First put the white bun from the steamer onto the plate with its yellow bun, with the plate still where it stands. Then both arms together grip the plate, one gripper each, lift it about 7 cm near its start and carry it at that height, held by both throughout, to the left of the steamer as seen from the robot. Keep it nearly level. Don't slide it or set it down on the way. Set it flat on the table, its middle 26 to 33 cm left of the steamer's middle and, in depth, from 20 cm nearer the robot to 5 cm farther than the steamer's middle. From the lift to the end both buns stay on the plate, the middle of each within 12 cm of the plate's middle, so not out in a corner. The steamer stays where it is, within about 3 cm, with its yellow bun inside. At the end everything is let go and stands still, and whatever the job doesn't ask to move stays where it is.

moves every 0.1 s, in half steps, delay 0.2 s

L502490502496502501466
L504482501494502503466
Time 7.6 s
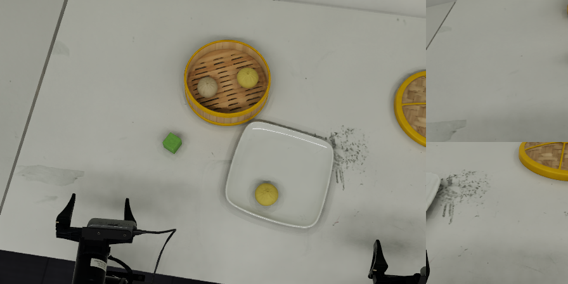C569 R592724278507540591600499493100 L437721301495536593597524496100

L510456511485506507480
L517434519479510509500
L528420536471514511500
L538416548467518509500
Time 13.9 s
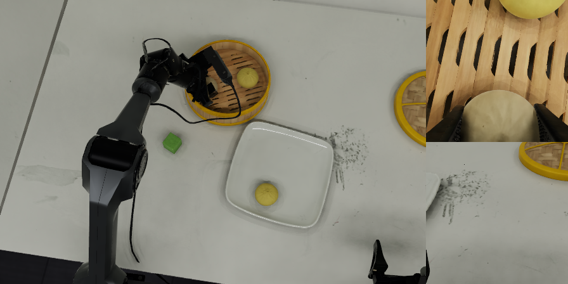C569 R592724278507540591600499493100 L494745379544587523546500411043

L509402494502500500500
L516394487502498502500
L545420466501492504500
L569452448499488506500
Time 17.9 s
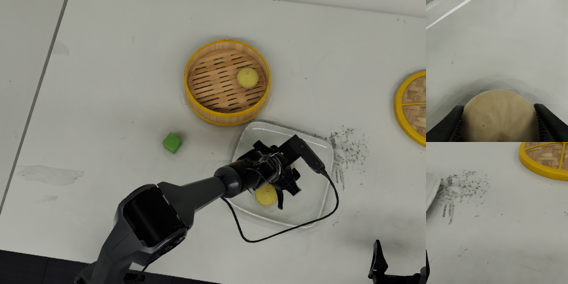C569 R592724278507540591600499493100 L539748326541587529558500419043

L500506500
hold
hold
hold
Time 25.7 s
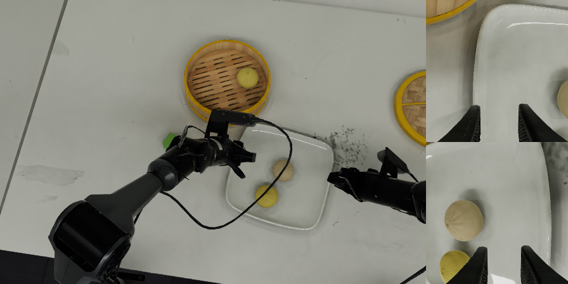C569 R563736315445574539572566477022 L510737332543585531589466470024

R512556484 L484550488496494490500
R503546493 L486546498497494492500
R496538503 L491544506497494496500
R491528508 L500538510498494498500
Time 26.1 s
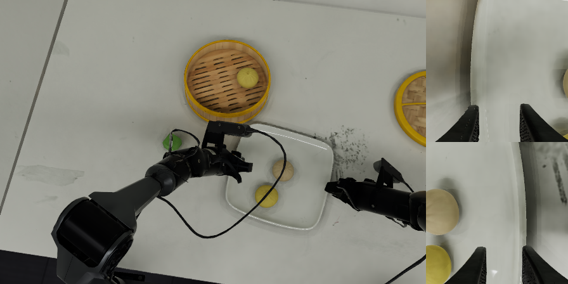C569 R563745312443573538571566478023 L509744328548583529587460470025

R489524508 L506534511
R488518504 L506526509
R490514504 L506518509
R494508501 L505506505
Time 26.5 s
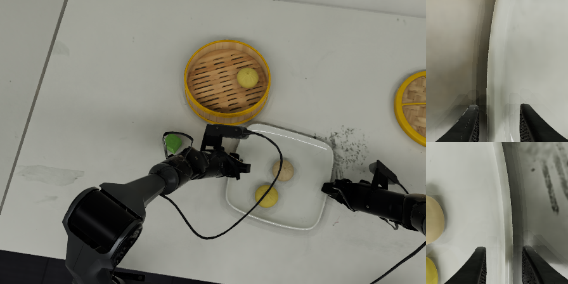C569 R562749313444573539571566477023 L509750329548583529587460472025

R498504500 L507500505
L507496505
L505496503
L505496503
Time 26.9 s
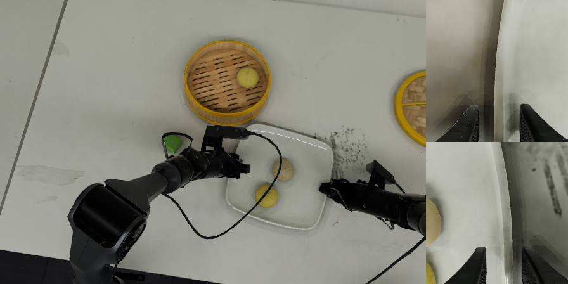C569 R562751313444573539571566477023 L509752330547583529588460473025

L505496503
L505496503
L504498501
hold
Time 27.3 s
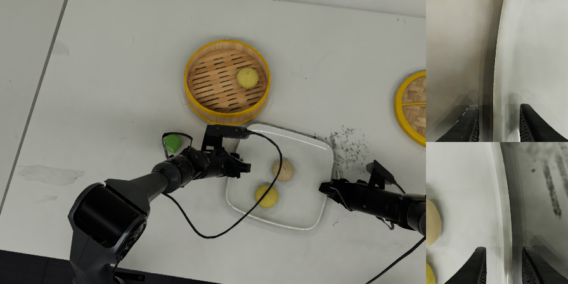C569 R562751314444573539571566477023 L509752330547583530587460473025

hold
hold
R500500498502500500477 L500500500500500500475
R500500498502500500477 L500500500500500500475
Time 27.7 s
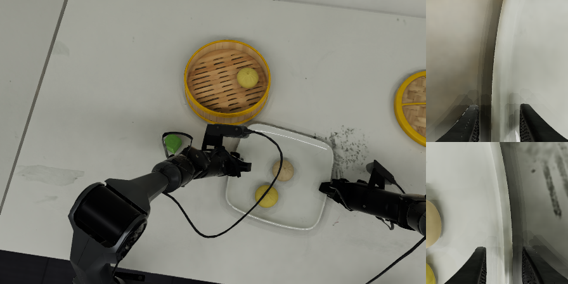C569 R562751314444573539571566476023 L509752331548583530587459473025

R500500500500500500491 L500500500500500500489
R500498500500500500492 L500500500500500500490
R500498500500500500492 L500500500500500500490
L500500500500500500490
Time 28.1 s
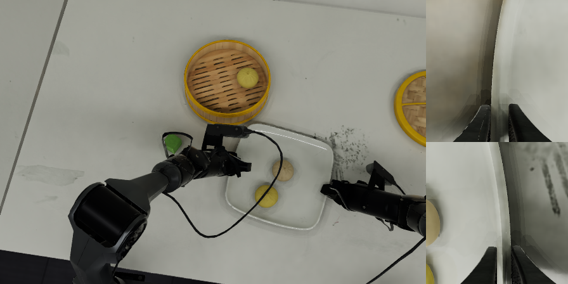C569 R562751313444573539571566476009 L510752331548583530587459473011

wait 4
R500496500 L500498500
R500494500 L500494500
R500492502 L500492500
R500490502 L500490500
R500490502 L500490500
R499490504 L500490500
R499492504 L500492502
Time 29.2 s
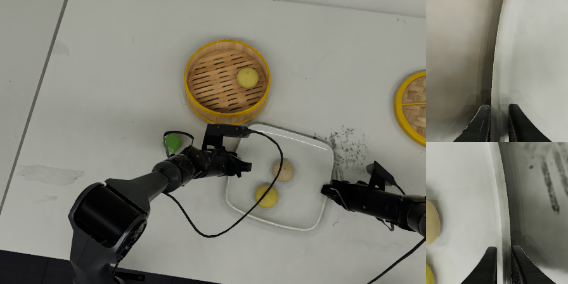C569 R562751313445574539571566476009 L510751330548583529587459474011

R499492504 L500492502
R499492504 L500490500
R499492506 L500490500
R499492504 L500492502
R499492506 L500492502
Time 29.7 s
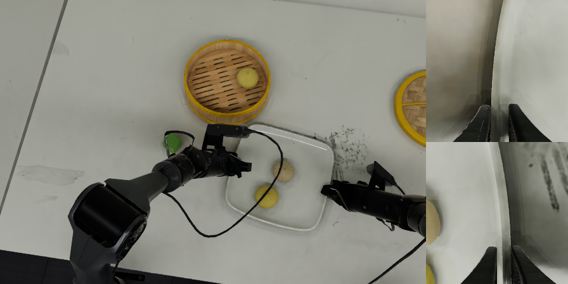C569 R562750313445574538571566475009 L510751330547583529587459474011

R499494506 L500492502
R499494504 L500492502
R499494504 L500494502
R501496504 L500496502
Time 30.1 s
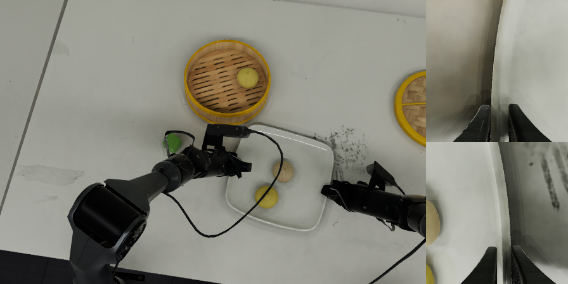C569 R562750312445574538571566475009 L510751330547583529587459474011

R501498504
hold
hold
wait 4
R500494500 L500494498
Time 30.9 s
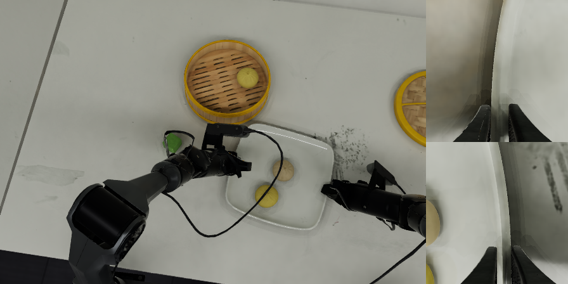C569 R562750313445574539571566476009 L510751330548583529587459474011

R500490500 L500490498
R500476500 L500476498
R500464498 L500464500
R500452498 L500454500
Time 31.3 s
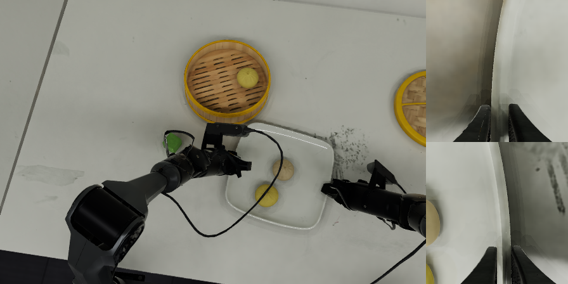C569 R562749313444573539571566477009 L509749331548583530587459474011

R500446498 L502446502
R502444498 L502444500
R502446498 L502446500
R500456498 L502456500
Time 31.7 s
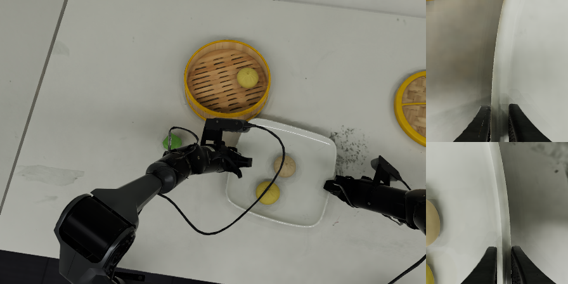C569 R562741313444573539571566477009 L509742331548583530587459474011

R500464498 L502464500
R500478498 L502478500
R502486500 L502488500
R502494502 L504494501
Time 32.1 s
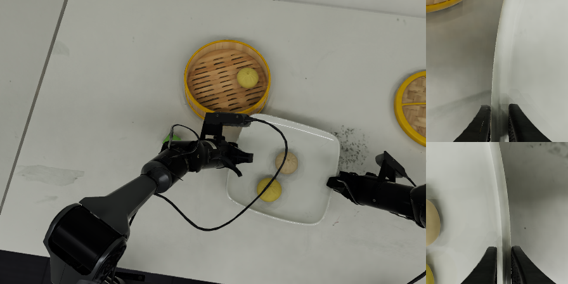C569 R561735313444573539571566477009 L509735330548583529587459474011

R502494502 L504496501
R500494502 L505496503
R500494502 L505496503
R501496504 L503496504
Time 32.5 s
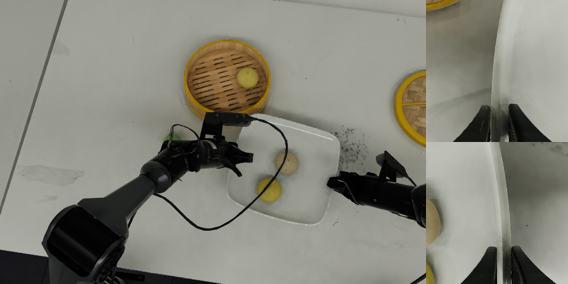C569 R561734313444573539571566476009 L509735330547583529588459475011

L502498502
hold
hold
hold
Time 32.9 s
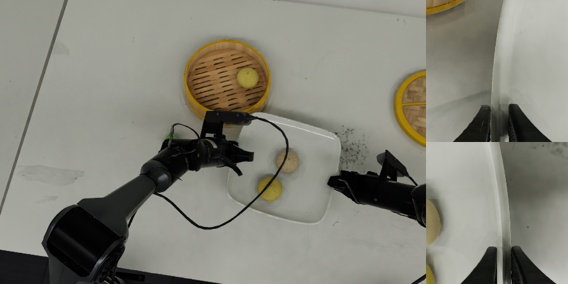C569 R562733313444573539571566477009 L509734330548583529587459474011

R490500500 L492500499
R480500499 L482502499
R453500500 L453502498
R429500499 L429504497
R405500499 L405504499
R391500500 L391504500
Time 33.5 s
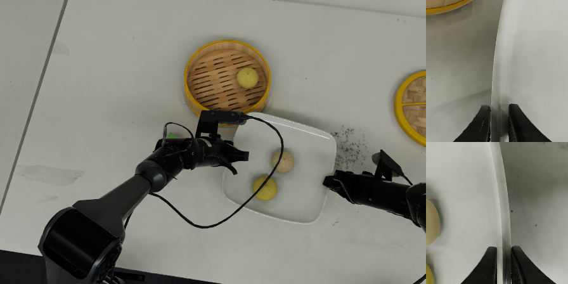C569 R557733313444573539571566476009 L505734330547583529588459474011

R381500503 L383504501502502500490
R377502506 L379508502
R378504508 L379508504
R378504510 L380508508
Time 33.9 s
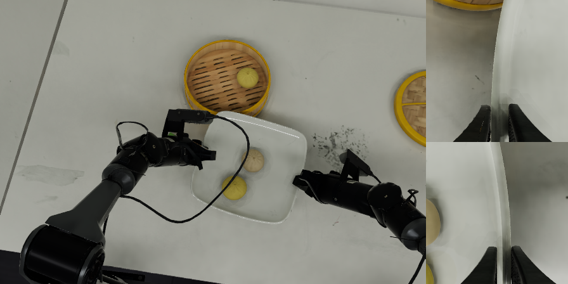C569 R540732314445573540571566477009 L487733331548583529587459474011

R383502513 L384506509500504502490
R385502517 L388506510
R394502519 L395506515
R398504521498504502492 L400506520
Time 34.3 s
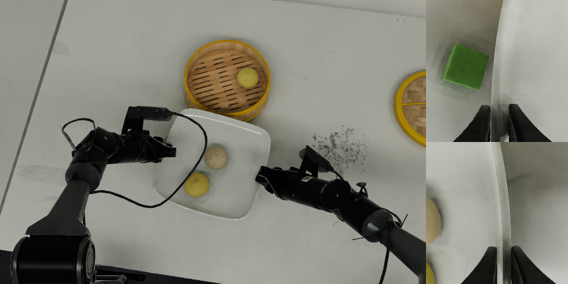C569 R519732316444573539571567478009 L467733333548583530587459474011

R402504520 L405504524
R402502522 L405504524
R401502524 L403502528
R397500527 L400502531
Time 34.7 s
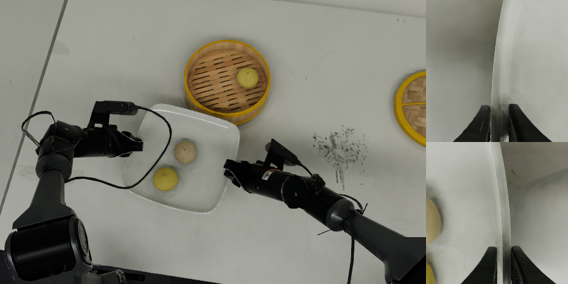C569 R502732319444573538571567477009 L450734337548583529588459475011

R394500532 L396502533
R390500534 L392502536
R393502538 L395502537
R395502539 L397502539
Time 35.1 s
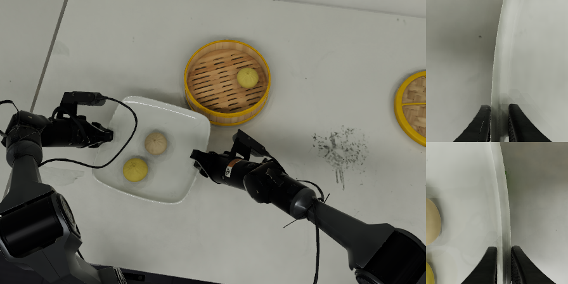C569 R485732325444573538571566477008 L433734342548583529587458475011

R405502538500504502493 L407502538
R412500535 L415500536504504501490
R428502530 L430502530
R439504526 L441504526
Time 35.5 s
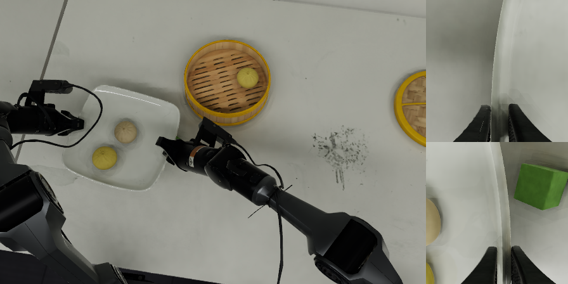C569 R468732331444574538571566477008 L416734349548583529587459474011

R459516519 L460518517
R472528513 L473528510
R483546507 L487546506
R489560506 L492558503
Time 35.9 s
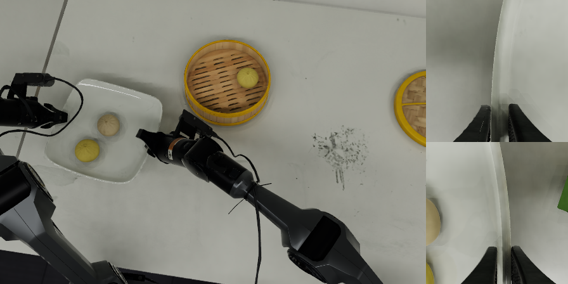C569 R459734336444574538571566476008 L407736354548583529587459474011

R491564506 L494562503
R495566507 L496564501
R497558505 L498554500
R497548505 L500544500
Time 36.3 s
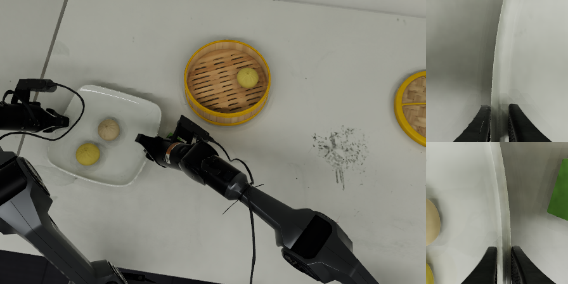C569 R457742336445574538571566475008 L405744354548583528587459474011

R499534506 L500530500
R499526506 L500522500
R499516506 L502514500
R499512504 L502508500
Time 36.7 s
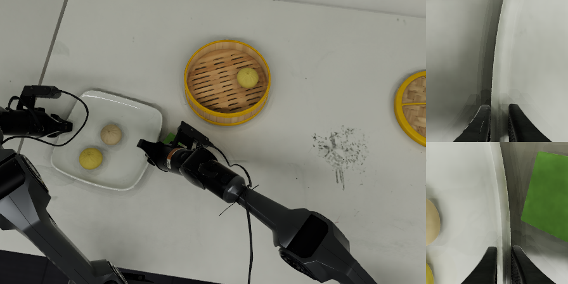C569 R457749336445574538571566475008 L405751354548583528587459474011

R501508504 L502506498
R501508504 L502506498
R501508504 L502506498
R501508504 L502506498
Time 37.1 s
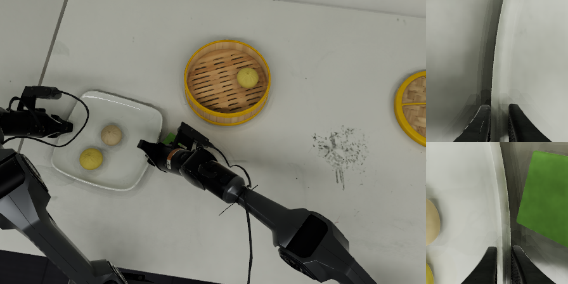C569 R457750336445574538571566475008 L405752354547583528587459474011

R501506504 L502506498
R500504502 L502504498
L502504498
L502504498
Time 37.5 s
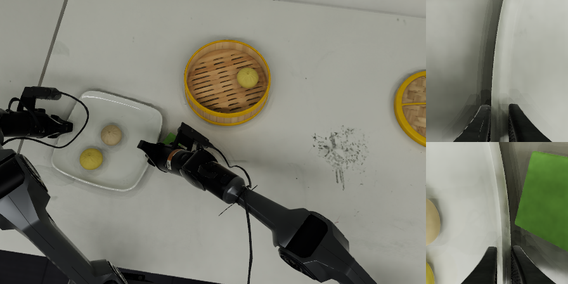C569 R457750336444573539571567476009 L405752354548583530587460473011

L502504498
L502504498
L502502498
L502502498
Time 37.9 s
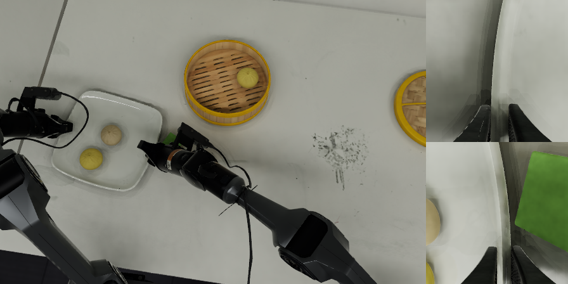C569 R457750336444573539571567476009 L405752354548582530587460472011

L502502498
L502502498
R500502500500500500514 L502502498498502498516
R500502500500500500513 L502502498498502498516
R500502500500500498509 L502502498498500498512
R502504498 L502502498495494497500
R504506497 L502502498493494497500
R506508497 L502502498495494497500
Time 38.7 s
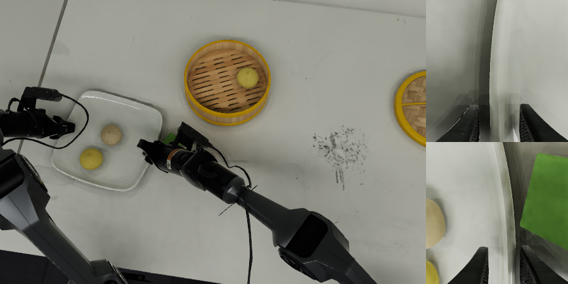C569 R456749336443572540569568476020 L405752354548582530587461469025

R504510497 L502502500495496497500
R506504497 L498498498
R508498497 L493492497
R513486492 L485478494
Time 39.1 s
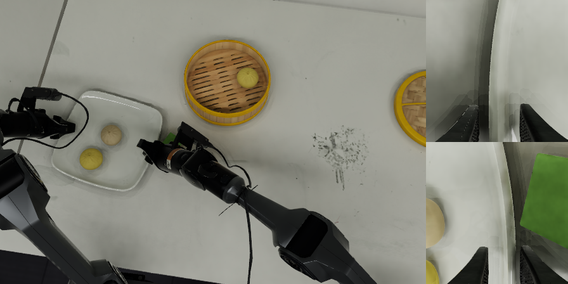C569 R457750336444573539570567475020 L405752354549582530587459471025

R520472487 L477466494503500504500
R522450484 L467448497505498505500
R520434487 L458432501508494509500
R518424487 L454420503508492511500
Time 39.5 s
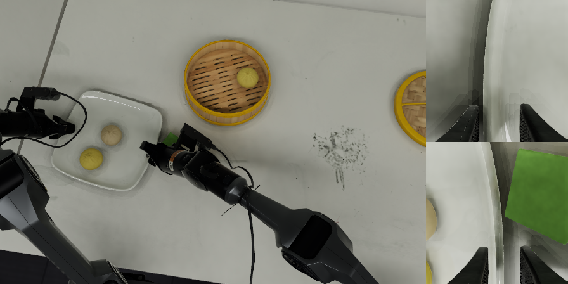C569 R459749334446575538572565474020 L405750353550582528586458471025

R520420487 L454418503508492513500
R520434487 L460428503506492511500
R518448487 L466438502506494509500
R513472490 L478460500505496507500
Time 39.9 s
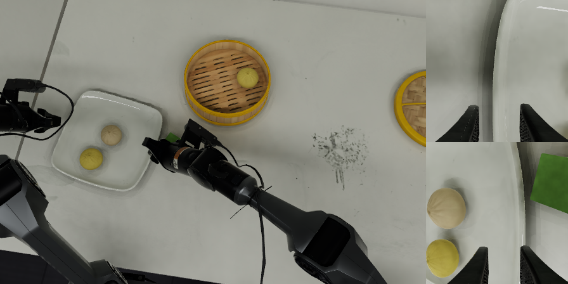C569 R462736332444573539570567475020 L399739354545583532588462473025

R509490492 L484474499503496506500
R505500495 L488484500
R505502495 L490486500
R506500497 L488486500
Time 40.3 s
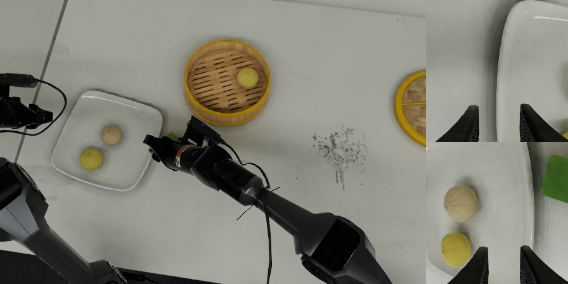C569 R463731331444573539570567476020 L397735354543584534590464474025

R504498497 L490486502
R502496498 L490488502
L494492501
L496496501
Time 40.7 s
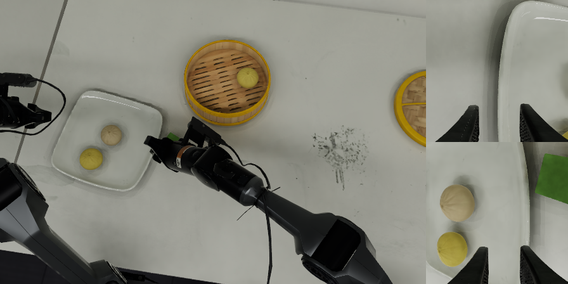C569 R464732331445573539571566475020 L396734354542584534590465474025

hold
hold
hold
hold
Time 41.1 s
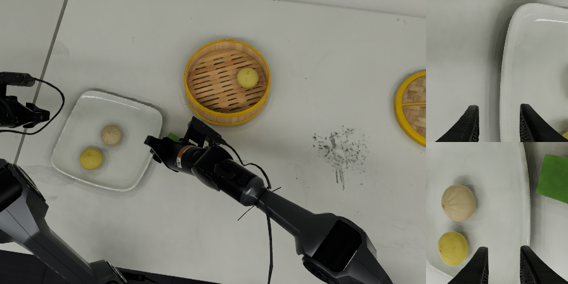C569 R464731331445573539571566476020 L396733354541584535591466474025

hold
hold
hold
hold
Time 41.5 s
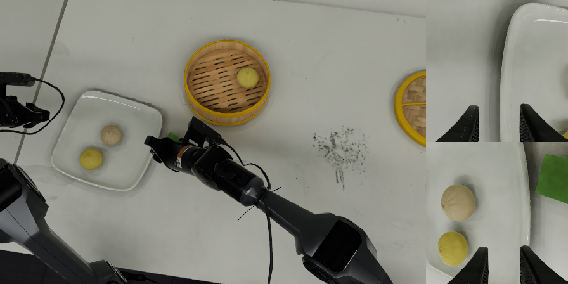C569 R464731331445573539571566476020 L396733354541584535591466474025

hold
hold
hold
hold
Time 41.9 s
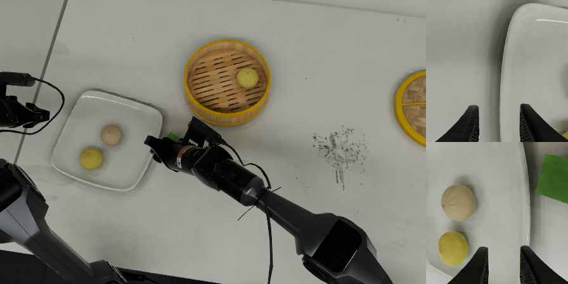C569 R464731331445573539571566476020 L396733354541584535591466474025

hold
hold
hold
hold
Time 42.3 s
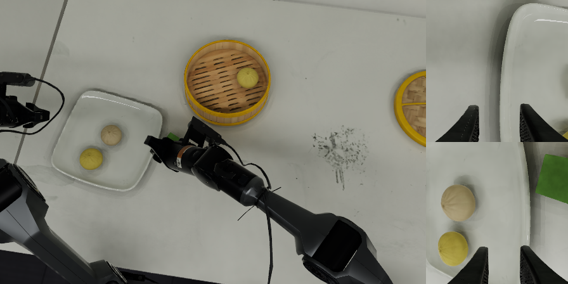C569 R464731331445573539571566476020 L396733354541584535591466474025

done
